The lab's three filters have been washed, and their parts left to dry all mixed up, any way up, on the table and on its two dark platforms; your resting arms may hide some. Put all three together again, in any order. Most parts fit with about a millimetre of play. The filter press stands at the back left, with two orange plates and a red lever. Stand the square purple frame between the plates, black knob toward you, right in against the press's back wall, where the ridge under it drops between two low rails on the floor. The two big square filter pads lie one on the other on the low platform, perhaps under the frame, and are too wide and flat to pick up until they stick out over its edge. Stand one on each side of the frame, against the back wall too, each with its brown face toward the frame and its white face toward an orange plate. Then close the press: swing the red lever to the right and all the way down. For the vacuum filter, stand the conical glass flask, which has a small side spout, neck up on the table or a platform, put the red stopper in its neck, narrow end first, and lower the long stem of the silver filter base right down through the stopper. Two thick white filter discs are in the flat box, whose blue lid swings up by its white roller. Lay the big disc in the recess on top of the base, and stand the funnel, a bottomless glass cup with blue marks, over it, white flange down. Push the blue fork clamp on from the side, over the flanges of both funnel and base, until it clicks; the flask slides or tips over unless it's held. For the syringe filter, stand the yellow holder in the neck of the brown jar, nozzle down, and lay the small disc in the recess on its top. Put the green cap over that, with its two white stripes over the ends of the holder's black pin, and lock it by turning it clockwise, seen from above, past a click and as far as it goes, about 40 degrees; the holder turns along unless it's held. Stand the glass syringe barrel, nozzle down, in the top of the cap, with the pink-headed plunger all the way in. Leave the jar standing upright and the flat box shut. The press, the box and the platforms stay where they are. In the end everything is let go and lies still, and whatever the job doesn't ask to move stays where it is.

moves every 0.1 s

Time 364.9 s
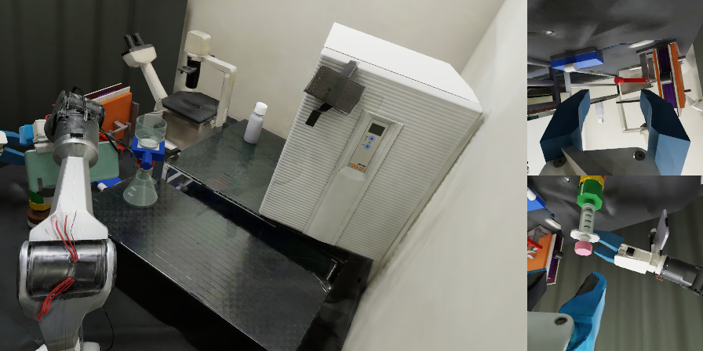C530 R416616433454563562419498442039 L385659479566540564436485575060

R501503500
R501503500
R501503500
R501502500
R501502500
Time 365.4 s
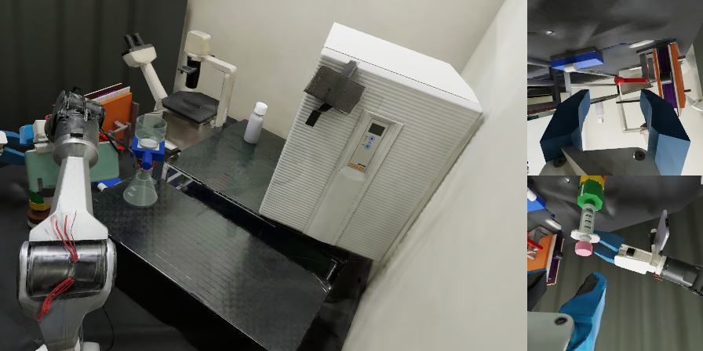C530 R416616433454563562419498442039 L385659479566540564436485575060

R501502500
hold
hold
hold
hold
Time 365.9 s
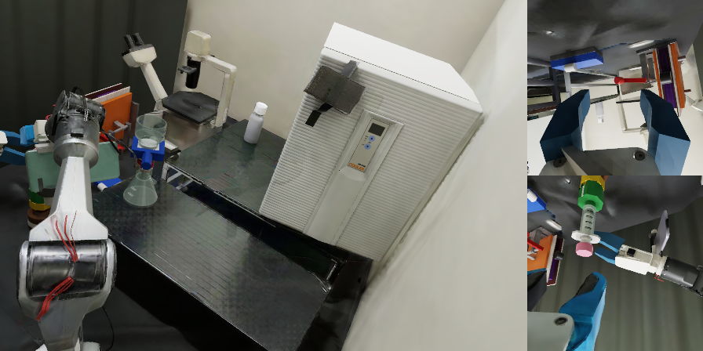C530 R417616433454563562419498442039 L385659479566540564436485575060

hold
hold
hold
